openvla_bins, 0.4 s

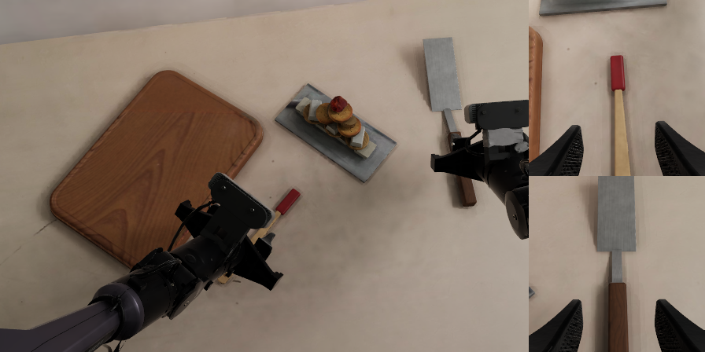R 309 -52 968, -5 -38 92, 100 -8 2, 49. L -18 74 922, 41 -21 89, 78 59 -22, 49. Camera 949, 0 -41 -91

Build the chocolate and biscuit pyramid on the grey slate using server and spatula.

128 128 128 128 128 128 127 128 128 128 128 128 128 129
